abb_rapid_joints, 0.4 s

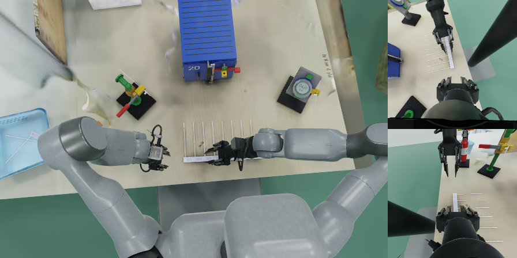R joints 15 39 -89 116 56 -20 -12, 289 25 44, -2 64 -77, 100 -4 -6, 35. L joints 113 68 -32 -123 -59 -5 7, 283 173 89, -5 -32 -95, -97 24 -3, 40. Camera 109 85 1492, 20 -1 -98, -8 -100 0
T_ROB_R: MoveAbsJ [14.7,38.9,-88.9,116.3,55.7,-20.5,-11.6], vmax, fine, tool0;
T_ROB_R: g_MoveTo 35.3;
T_ROB_L: MoveAbsJ [112.8,68.5,-32.0,-123.1,-59.1,-5.0,7.0], vmax, fine, tool0;
T_ROB_L: g_MoveTo 39.6;

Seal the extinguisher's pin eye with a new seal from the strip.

T_ROB_R: g_MoveTo 36.3;
T_ROB_L: MoveAbsJ [119.3,68.6,-38.9,-120.0,-68.2,-0.9,6.9], vmax, fine, tool0;
T_ROB_L: g_MoveTo 38.6;
